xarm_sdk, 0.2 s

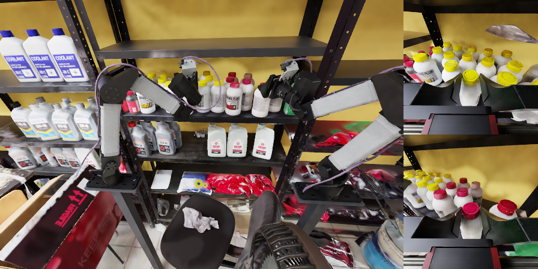R 369 -215 149, 87 46 18, 47 -88 0, 48. L 373 158 156, 91 37 15, 38 -93 2, 47. Camera -416 -8 443, 80 9 -59, 9 -100 -3
right.set_servo_cartesian([369.5, -214.5, 148.6, -0.4, -79.5, -151.7])
right.set_gripper_position(465)
left.set_servo_cartesian([373.5, 157.6, 155.5, 6.2, -81.1, -164.0])
left.set_gripper_position(455)

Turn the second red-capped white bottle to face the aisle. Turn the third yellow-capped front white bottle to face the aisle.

right.set_servo_cartesian([365.9, -216.6, 187.6, 1.1, -73.2, -153.3])
right.set_gripper_position(320)
left.set_servo_cartesian([373.9, 154.5, 187.3, 21.0, -77.8, -180.9])
left.set_gripper_position(327)
